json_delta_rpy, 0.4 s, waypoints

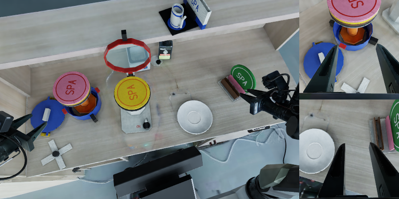R 276 -396 184, 76 17 -63, 12 -99 -11, 30. L 392 278 222, 62 -61 -50, -71 -70 -1, 50. Camera 140 0 792, 34 -12 -93, -32 -95 0

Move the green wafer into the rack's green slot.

{"right": {"position": {"x": 35.5, "y": -96.6, "z": -45.6}, "rotation": {"roll": -8.1, "pitch": 11.9, "yaw": 4.4}, "grip": 0.28}, "left": {"grip": 0.49}}
